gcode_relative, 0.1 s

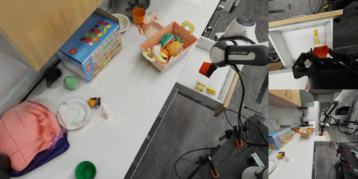R 505 -232 24, 1 2 -100, -20 98 2, 72. Camera 348 439 906, 34 -29 -89, -65 -76 0

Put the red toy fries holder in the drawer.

G91 G1 X-0.4 Y-10.0 Z-10.0 A-0.1 B0.2 C0.5 S32.4
